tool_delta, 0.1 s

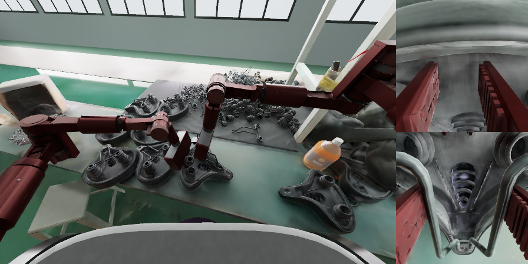R 20 497 343, -10 99 2, 28 1 96, 48. L -51 603 353, 28 96 -7, 29 -1 96, 25. Base. Camera 648, 0 72 69, 100 0 0

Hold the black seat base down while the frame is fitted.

R504496505499503499482 L500500500500500500499 B500500500
